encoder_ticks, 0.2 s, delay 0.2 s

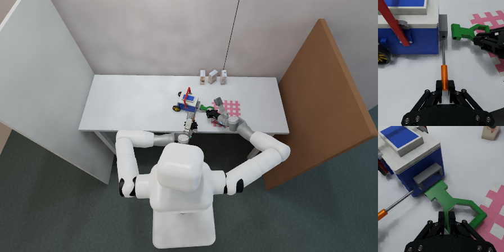R joints 81 62 -112 -93 91 2 1, 561 -186 41, 68 51 -52, 53 -84 -13, 8. L joints -70 16 102 -102 -97 -2 67, 481 -79 52, 82 -26 -51, -31 -95 -1, 11. Camera -180 -25 1245, 46 -2 -89, -3 -100 1
2972,2755,771,994,3086,2068,2059,8,1247,2232,3207,883,944,2026,2815,11

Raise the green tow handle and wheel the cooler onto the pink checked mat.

2961,2743,773,1008,3090,2051,2052,0,1241,2230,3213,883,939,2019,2815,0
